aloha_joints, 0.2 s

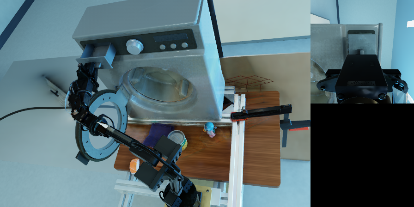R joints 67 -17 16 -92 54 1, 246 235 432, 98 19 2, -2 0 100, 7. Camera -198 -252 919, 50 40 -76, 23 -92 -33
[1.165, -0.292, 0.287, -1.603, 0.945, 0.023, 0.14]

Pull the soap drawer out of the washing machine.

[1.182, -0.300, 0.298, -1.596, 0.961, 0.022, 0.00]
